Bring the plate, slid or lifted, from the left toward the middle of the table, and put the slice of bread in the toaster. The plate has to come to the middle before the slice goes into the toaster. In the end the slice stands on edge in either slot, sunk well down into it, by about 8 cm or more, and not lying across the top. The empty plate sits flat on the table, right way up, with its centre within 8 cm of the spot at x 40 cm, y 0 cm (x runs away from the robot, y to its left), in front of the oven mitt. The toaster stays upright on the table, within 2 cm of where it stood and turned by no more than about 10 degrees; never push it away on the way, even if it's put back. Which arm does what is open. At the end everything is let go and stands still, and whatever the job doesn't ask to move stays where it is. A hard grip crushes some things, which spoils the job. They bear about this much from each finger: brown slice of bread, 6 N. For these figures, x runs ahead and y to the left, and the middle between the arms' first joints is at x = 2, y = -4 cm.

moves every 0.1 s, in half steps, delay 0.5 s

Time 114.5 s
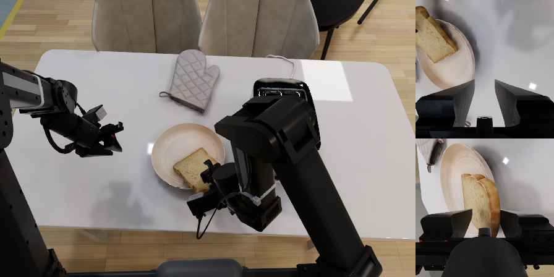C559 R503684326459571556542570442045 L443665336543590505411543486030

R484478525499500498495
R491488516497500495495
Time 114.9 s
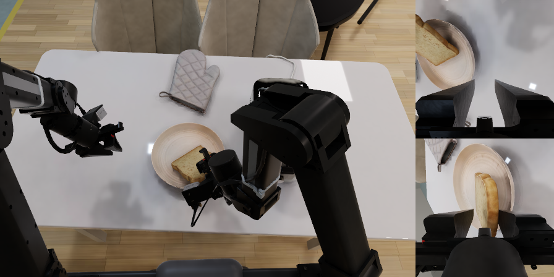C559 R500676330458571556542570443039 L443665336543590505411543486030

R504504501501500498495
R501500504501500498495
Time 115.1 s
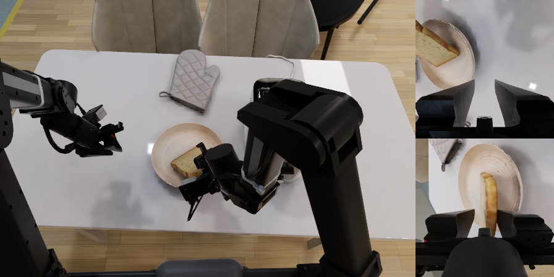C559 R499674332458571557542570443036 L443665336543590505411543486030

R498498506502500501495
R501500502500500500495
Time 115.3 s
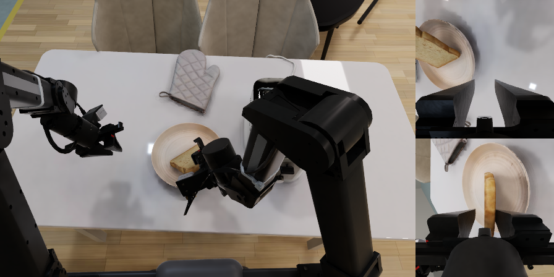C559 R497672334458571556542570442032 L443665336543590505411543486030

R502500501500500500495
R500500500500500500495
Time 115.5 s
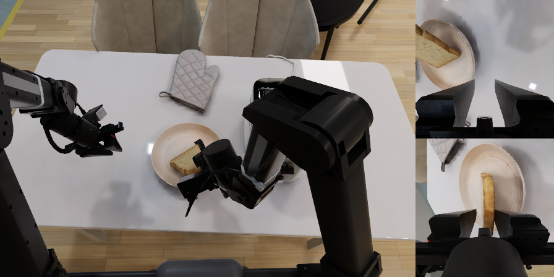C559 R498673333459573555543569442029 L443665336543590505411543486030

R500500500500500500495
R500500500500500500495
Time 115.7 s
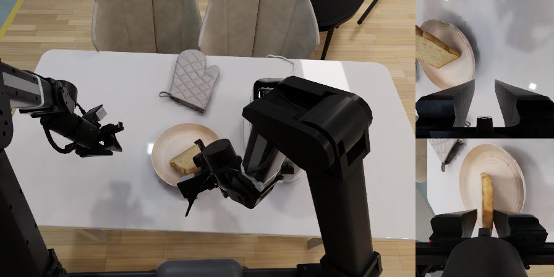C559 R498673333459573555543569442027 L443665336543590505411543486030

hold
hold
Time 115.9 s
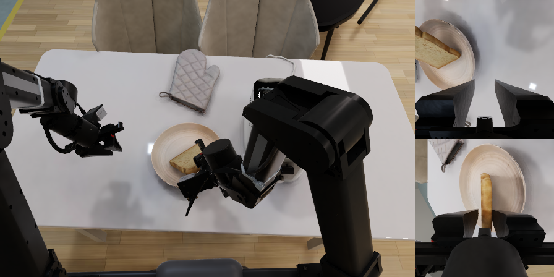C559 R498673333459572556543569442022 L443665336543590505411543486030

hold
hold
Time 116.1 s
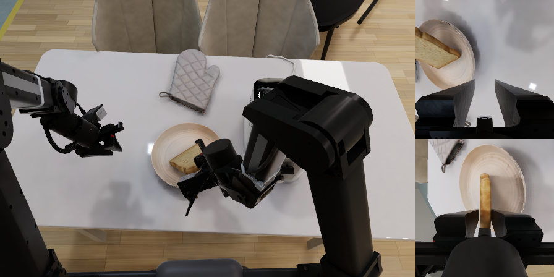C559 R498673333459572556543569442019 L443665336543590505411543486030

hold
hold
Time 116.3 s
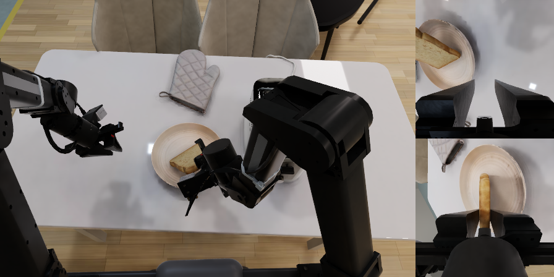C559 R498673333459572556543569442017 L443665336543590505411543486030

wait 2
R500486500498504499500
R500472500496510501500
R502444501491522503500
R504424501488532507500
R506412500485538508500
R511414499481542507500
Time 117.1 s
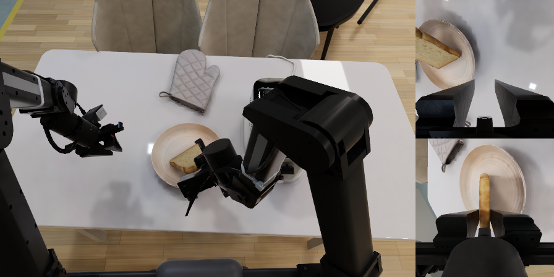C559 R498672333459573556543569442017 L443665336543590505411543486030

R517420499480544504500
R519422499480544504500
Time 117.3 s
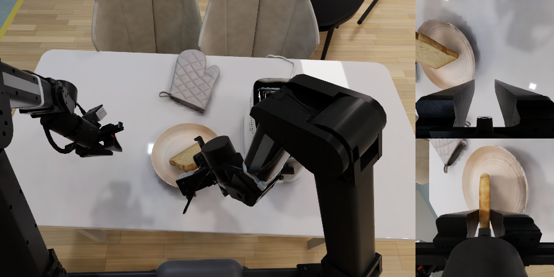C559 R498668333461573556541568440017 L443665336543590505411543486030

R523430501480544504500
R524432503479544506500
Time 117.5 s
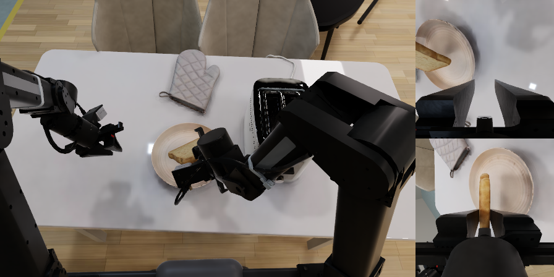C559 R497660334464573557533568434017 L443665336543590505411543486030

R527438506481544507500
R529440509481544507500
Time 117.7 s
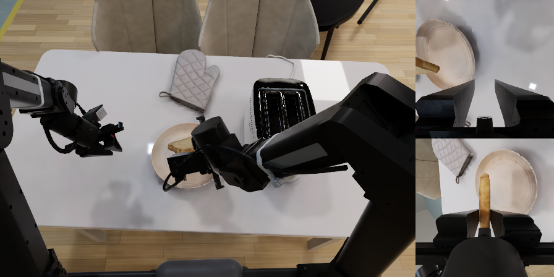C559 R497651334469575558522565428017 L443665336543590505411543486030

R534446512484544506500
R538450513484544506500
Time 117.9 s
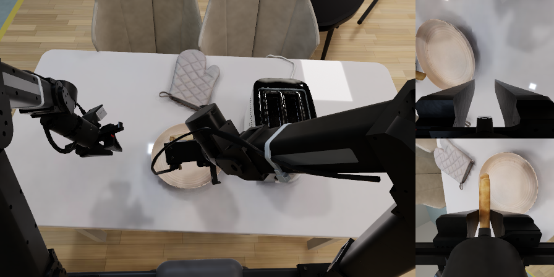C559 R498643335474578557512561422017 L443665336543590505411543486030

R541456516484542506500
R542458519483542508500
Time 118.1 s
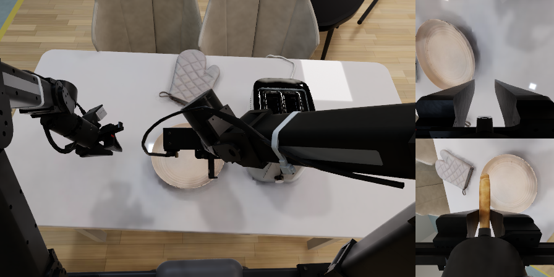C559 R500637335479581555500556417017 L443665336543590505411543486030

R544464521483542508500
R546468520483542508500
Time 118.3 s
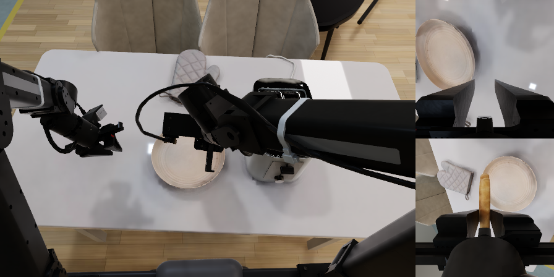C559 R502631336484583553488552415017 L443665336543590505411543486030

R549474523483542508500
R553476524483542508500
